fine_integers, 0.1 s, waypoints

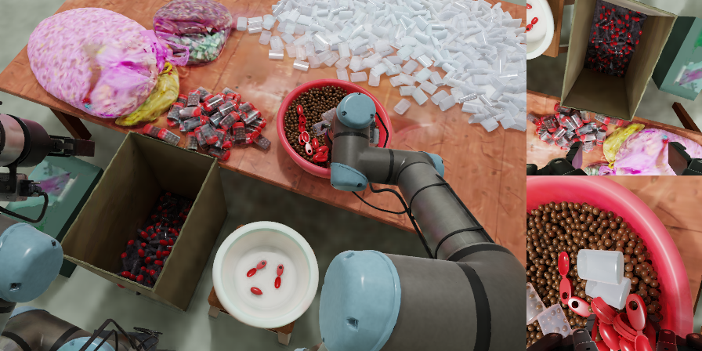R 581 -200 110, 24 -1 -97, -97 5 -24, 55. L 377 357 407, 45 -1 -89, 0 100 -1, 88. Camera 51 -22 1014, 44 1 -90, 6 -100 2
58127,-20003,10991,-20415,21502,-2543,5495,37708,35725,40671,3,26766,-73,8755

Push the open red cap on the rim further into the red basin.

58517,-18916,11363,-20462,21504,-2613,5473,37710,35726,40674,3,26766,-72,8759
